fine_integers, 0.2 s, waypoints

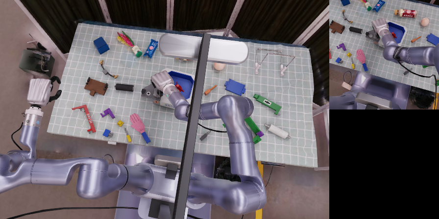R 413 108 150, -31 40 -86, 81 59 -1, 18, tips -27 95 109, -46 111 134, -41 79 80, -55 82 68, -71 77 58. L 319 500 284, 50 -41 -76, 85 7 52, 26, tips 9 101 120, 30 119 148, 33 77 94, 46 80 80, 63 78 73. Camera 20 15 1177, 28 4 -96, 14 -99 0
41286,10759,15021,-12002,-23630,-3070,1840,-2678,9504,10892,-4634,11067,13418,-4141,7858,8011,-5507,8206,6802,-7060,7683,5790,31917,50003,28365,17698,16749,1131,2633,917,10073,12002,2996,11910,14799,3262,7744,9422,4558,8027,7995,6253,7783,7272

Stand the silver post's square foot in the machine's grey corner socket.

41291,10737,14832,-12031,-23620,-3064,0,-2679,9502,10902,-4632,11050,13411,-4140,7859,8010,-5507,8206,6802,-7060,7684,5790,31914,50001,28360,17698,16761,1151,3241,911,10082,11980,2992,11831,14773,3262,7744,9421,4558,8027,7995,6252,7783,7270
